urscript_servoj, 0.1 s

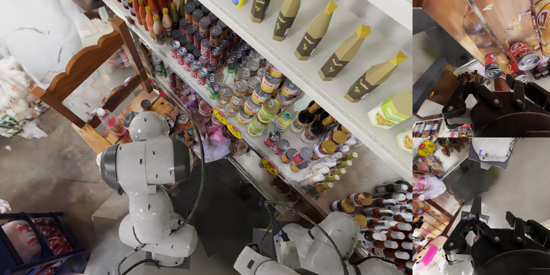R joints 60 -72 31 -158 32 92 -32, -69 -22 456, -2 9 -100, -98 -21 0, 72. L joints -7 19 18 -143 -62 146 141, 430 324 131, 9 -39 -92, 97 26 -2, 72. Camera 72 133 1335, 30 2 -95, 8 -100 0
servoj([1.0443, -1.2640, 0.5409, -2.7532, 0.5565, 1.6141, -0.5582]) # right
rq_move(49) # right
servoj([-0.1223, 0.3402, 0.3163, -2.4927, -1.0827, 2.5440, 2.4537]) # left
rq_move(48) # left

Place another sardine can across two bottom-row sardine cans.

rq_move(50) # right
servoj([-0.0876, 0.3935, 0.2866, -2.4495, -1.1557, 2.5191, 2.5447]) # left
rq_move(49) # left
